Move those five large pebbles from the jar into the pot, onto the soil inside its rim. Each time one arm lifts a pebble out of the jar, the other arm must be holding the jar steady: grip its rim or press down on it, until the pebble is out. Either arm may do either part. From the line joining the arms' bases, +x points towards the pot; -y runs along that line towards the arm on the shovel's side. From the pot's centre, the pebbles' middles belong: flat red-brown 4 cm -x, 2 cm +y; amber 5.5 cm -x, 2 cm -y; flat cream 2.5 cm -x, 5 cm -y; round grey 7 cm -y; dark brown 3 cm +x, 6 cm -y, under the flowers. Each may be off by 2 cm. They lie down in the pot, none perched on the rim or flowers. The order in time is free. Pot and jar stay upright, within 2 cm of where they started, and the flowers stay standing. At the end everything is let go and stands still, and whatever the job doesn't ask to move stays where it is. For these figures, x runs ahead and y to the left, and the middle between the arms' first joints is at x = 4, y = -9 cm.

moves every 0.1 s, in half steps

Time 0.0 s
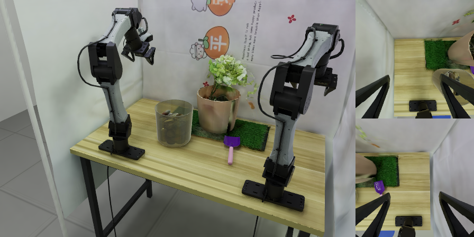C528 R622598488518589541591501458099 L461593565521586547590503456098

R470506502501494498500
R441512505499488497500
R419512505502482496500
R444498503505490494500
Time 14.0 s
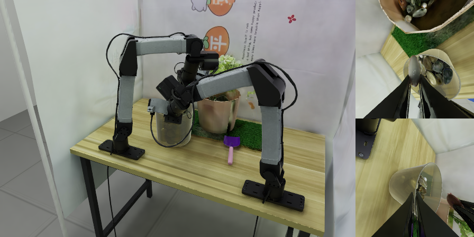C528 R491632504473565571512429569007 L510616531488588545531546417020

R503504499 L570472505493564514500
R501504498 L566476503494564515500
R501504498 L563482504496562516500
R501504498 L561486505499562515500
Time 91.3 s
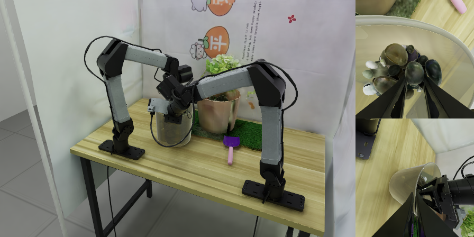C528 R491632503473565571513429569007 L501643519518596480514477404034

R501504498 L515402519515526483500
R502504501 L532390517522536480500
R503504499 L556398513524544479500
R501506498 L571412507525548482500
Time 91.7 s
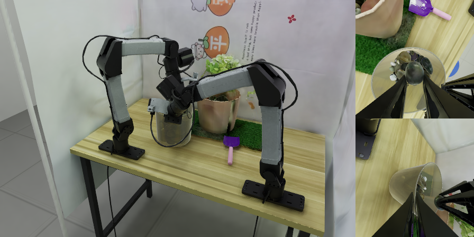C528 R491632503473565571513429569007 L506625523524596487497488401034

R501504498 L580438503523548487500
R501504498 L580456503522548491500
R502504501 L558474501516534495500
R503504499 L560478502516536495500
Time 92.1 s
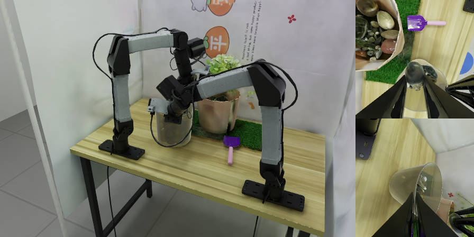C528 R491632503473565571513429569007 L517618525526596493475500403034

R501504498 L566476503518540496500
R501504498 L579476508522546493500
R503504499 L579482508523548494500
R502504501 L574488509524550497500
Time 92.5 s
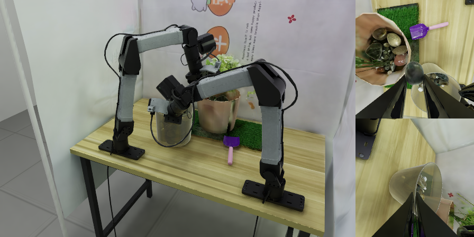C528 R491632503473565571513429569007 L529614527528596499455512411034

R501504498 L574490509526550498500
R501504498 L569496511526550498500
R501504498 L564498511526550498500
R502504501 L560500511527552500500
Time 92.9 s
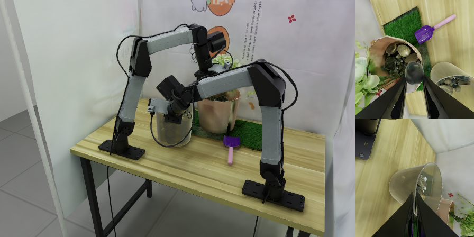C528 R491632503473565571513429569007 L540612530530595506436524427034

R502504501 L558502510527552500500
R501504498 L552506509528552503500
R501504498 L547508509528552503500
R501504498 L533508501520538501500
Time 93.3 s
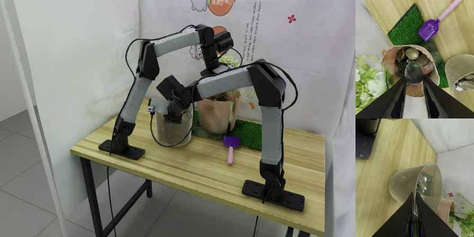C528 R491632503473565571513429569007 L547612533531594512420532449034

R503504499 L531508500520538501500
R503504499 L535506502520538501500
R501504498 L532508499517532502500
R501504498 L532512499517532502500
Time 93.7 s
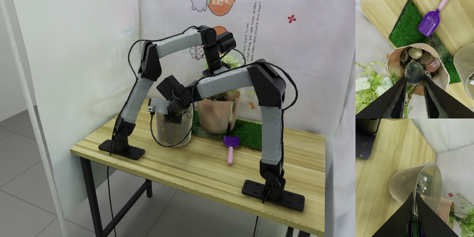C528 R491632503473565571513429569007 L550613535531594516413535466034

R501504498 L530510500518532500500
R503504499 L528508499517532502500
R502504501 L524514497516530504500
R503504499 L524518497513530505500
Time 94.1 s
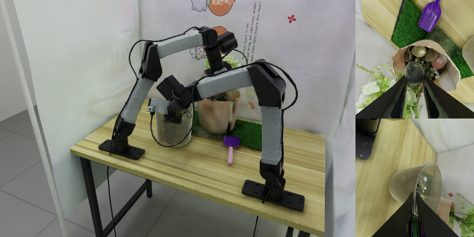C528 R491632503473565571513429569007 L552612536534592520409537482034

R501504498 L522520496510522503500
R501504498 L519524494504514505500
R503504499 L516524490500508504500
R502504501 L513524489498506504500
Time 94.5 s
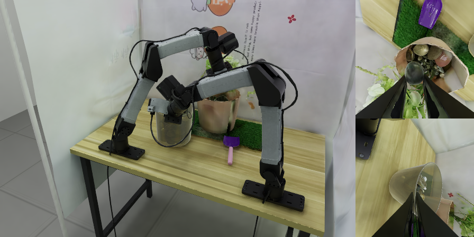C528 R491632503473565571513429569007 L554613537534591522408537489034

R503504499 L513520489
R501504498 L511516488
R501504498 L511516488
R501504498 L508516489
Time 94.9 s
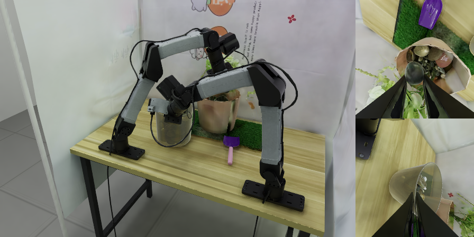C528 R491632503473565571513429569007 L554614537535591522408537490034

R501504498 L506514492
R503504499 L503510495
R502504501 L503506495
R503504499 L502502496
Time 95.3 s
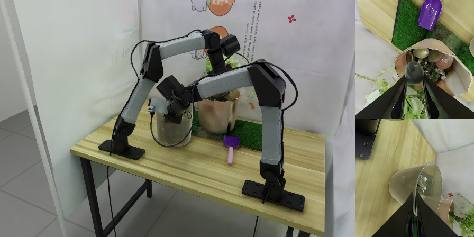C528 R491632503473565571513429569007 L555615536534592521407536491034

R501504498
R501504498
R503504499
R502504501
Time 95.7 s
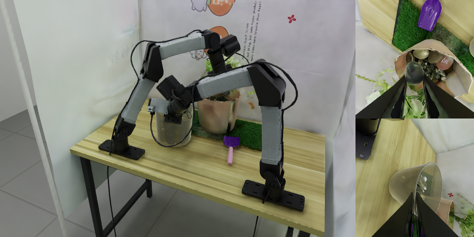C528 R491632503473565571513429569007 L555615536534592520407536491034

R503504499 L509520505
R501504498 L518542509498502499500
R501504498 L517554511
R501504498 L514554512
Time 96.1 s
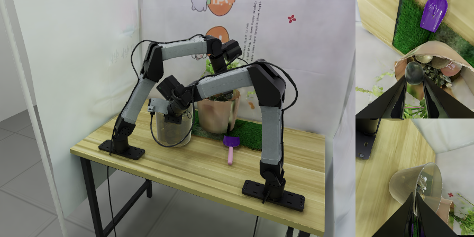C528 R491632503473565571513429569007 L558622536536591519408538491034

R503504499 L512550511
R503504499 L511544514
R503504499 L506532514
R501504498 L504526513
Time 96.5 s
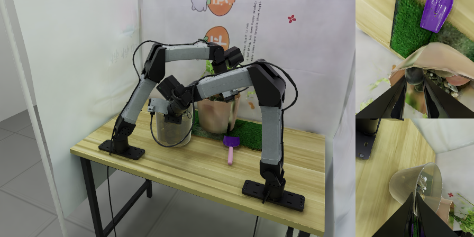C528 R491632503473565571513429569007 L561628537535592519408537492034

R501504498 L504524513
R501504498 L504526513
R503504499 L503522511
R502504501 L502522510
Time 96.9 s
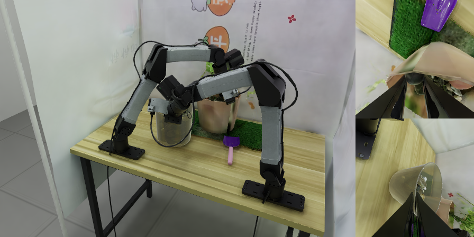C528 R491632503473565571513429569007 L562630538535591520408537492034

R503504499 L504522509
R501506498 L504524509
R501504498 L504526509
R501504498 L503520506
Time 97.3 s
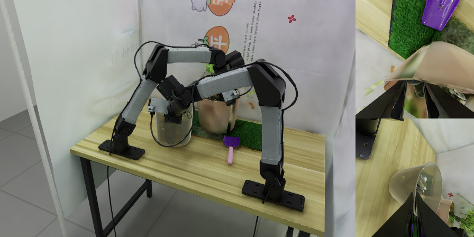C528 R491632503473565571513429569007 L563633539535591520408537492034

R503504499 L500516504
R502504501 L500510504
R503504499 L500508504
R501504498 L501508503
R501504498 L501508503
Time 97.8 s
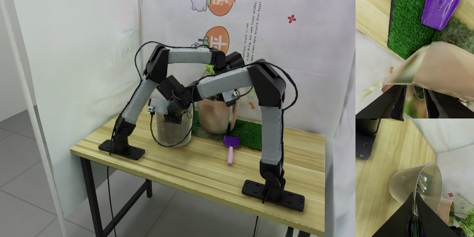C528 R491632503473565571513429569007 L563634539535592520407537492034

R501504498 L501506503
R503504499
R502504501
R503504499
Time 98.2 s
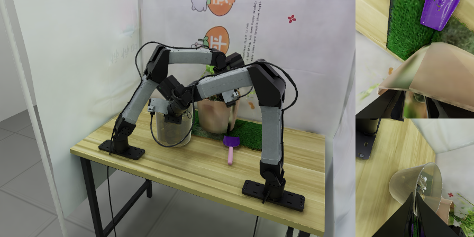C528 R491632503473565571513429569007 L563635539534592519407536491034

R501504498
R501504498
R501504498
R503504499
R502504501
R502504501
R501504498
R501504498 L499496502501500498514
R501504498 L500498500501500498506
R501504498 L499498502
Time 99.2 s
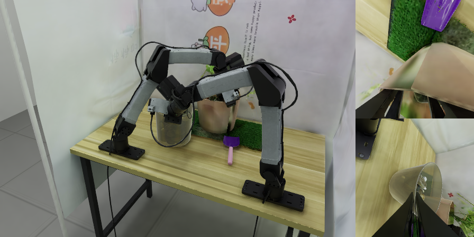C528 R491632503473565571513429569007 L563635539535592518407537492042

R501504498 L496498503
R503506499 L496498503
R502504501 L496498503
R503504499 L496498503
R501504498 L496498503
R501504498 L496500503
R501504498 L496500503
R502504501 L496498503
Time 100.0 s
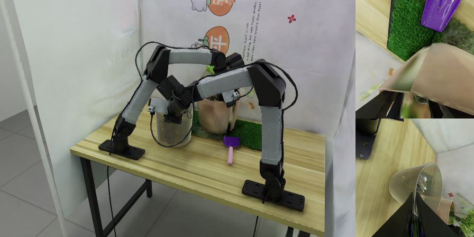C528 R491632503473565571513429569007 L563635539535592518407537492040

R502504501 L496496503
R503504499 L497496501
R501504498 L497496501
R501504498 L499494502
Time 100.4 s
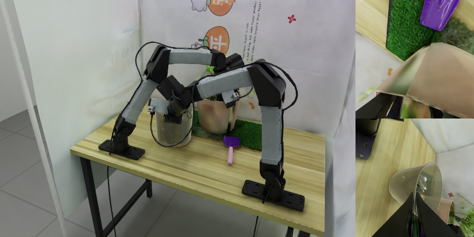C528 R491632503473565571513429569007 L563636539534592519407536492040

R501504498 L500492500
R501504498 L500492500
R502504501 L500492500
R502504501 L500492500
R503504499 L500492500
R501504498500498496523 L495480497
R501504498500498496523 L490466493
R495496502502498501513 L472448485
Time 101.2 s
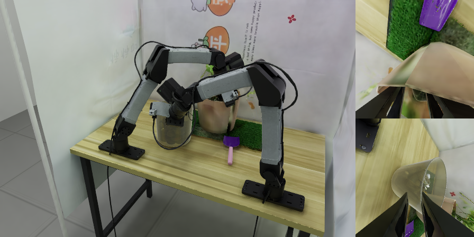C528 R494635502476568570510430571029 L561634539534592518407536492040

R485482508503498506500 L459432479
R487484507504498505500 L465436480
R487482507503498506500 L453448478
R487484507503500506500 L441468474
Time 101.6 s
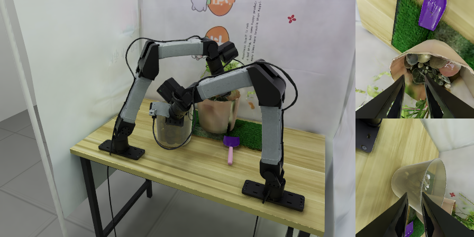C528 R493635502475568569509430571029 L554622537537591520408539492040

R488484505 L435480473496500507500
R494476495 L434474475
R501466485 L429472477
R503462481 L438478481496498503500
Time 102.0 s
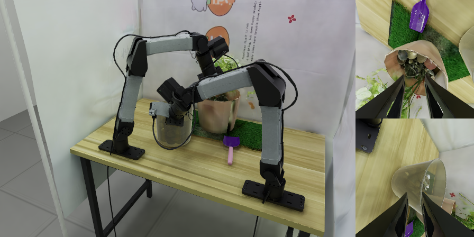C528 R494635502476568569509430571029 L543616533537591520408539492040

R509446466503502506500 L435480486494492503500
R512430450503502506500 L429484490490488506500
R508432455504500509500 L443494493489488508500
R507422456505502512500 L442492495488484505500
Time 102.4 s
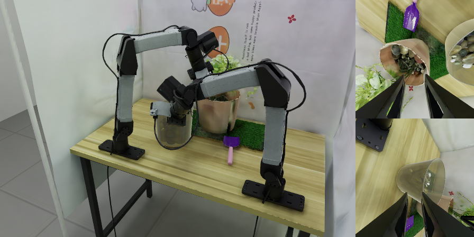C528 R495631495476570567506432573029 L532611532535592520408537488040

R517414455508506511500 L436494494486480506500
R513422466508506511500 L425498497483476507500
R505432487511508514500 L428494501483476502500
R506452501509508514500 L434502502482476504500
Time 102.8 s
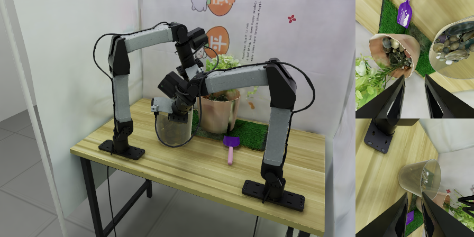C528 R496625490475569568506431572029 L520608533531593520409535476040

R508464502507508508500 L439508504481476506500
R507466499507506508500 L448514505481478506500
R507466499507506508500 L454516506481478506500
R504468500505504507500 L470516500485484503500
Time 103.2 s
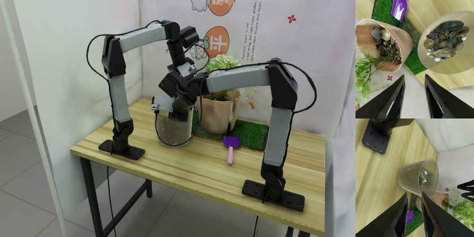C528 R497623490475567569509430571029 L510608536527595518412532464040

R503478499504502505500 L478516500485484503500
R500488500 L478518500484484505500
L479516501486484506500
L483516498487484504500
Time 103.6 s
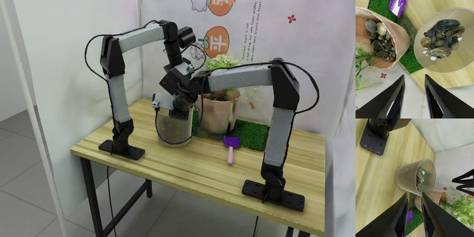C528 R497621490474566571511429570029 L507609537524596517415529457040

L486516497487484504500
L483516498484484505500
L483516498484484505500
L486516497487486504500
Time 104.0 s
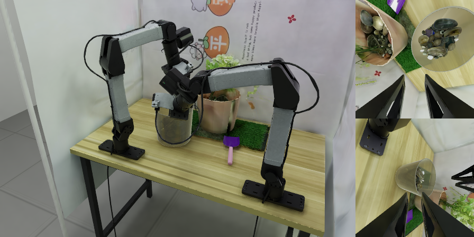C528 R497620490474566571511429570029 L504610538522596516418527450040

L491516495489490503500
L492514494489492503500
L495512493490494502500
L497510492490496502500
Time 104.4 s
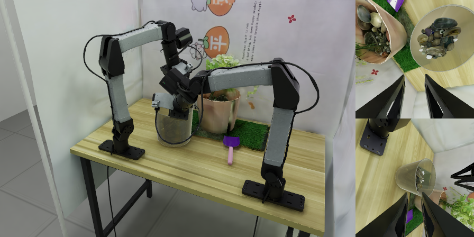C528 R497620490474566571511429570029 L503610538521597515419526448040

L498510490490498502500
L500510491492498503500
L499510493492498503500
L501510494492498503500
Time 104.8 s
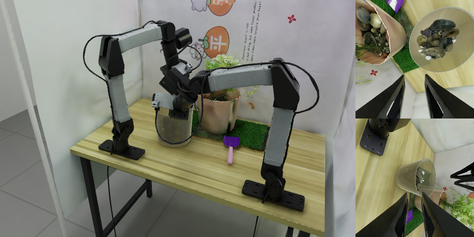C528 R497620490474566571511429570029 L502610538521597514419525447040

L502508496495498502500
L503508499
L502508501
L502508501
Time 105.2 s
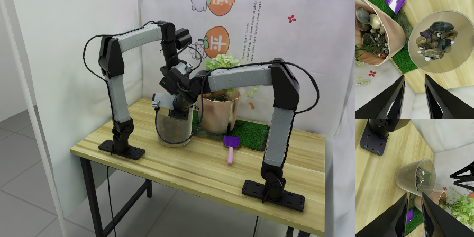C528 R497620490474566571511429570029 L502611537521597512420524446040

L502506501
L502504501
hold
hold
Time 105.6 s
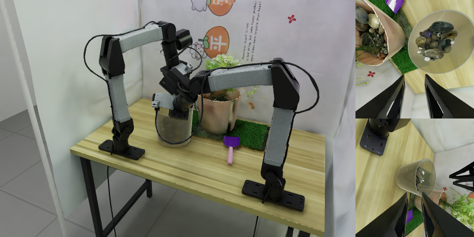C528 R497620490474566571511429570029 L502611537520597512420524446040

hold
hold
hold
hold
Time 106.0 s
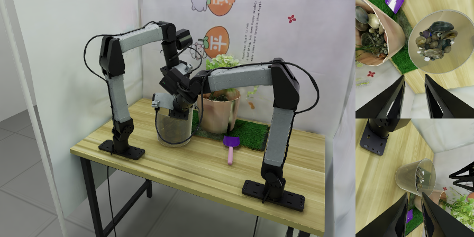C528 R497620490474566571511429570029 L502611537520597512420524445040

hold
hold
hold
hold
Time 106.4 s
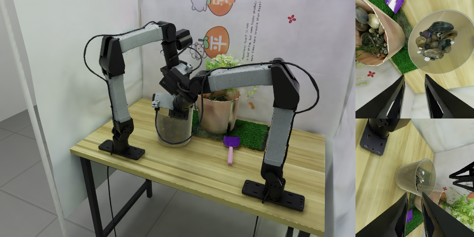C528 R497620490474566571511429570029 L502611537520597512420524445040

hold
hold
hold
hold
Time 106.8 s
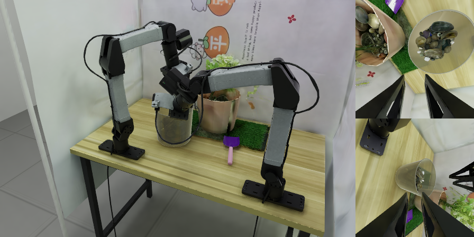C528 R497620490474566571511429570029 L502611537520597512420523445040

done
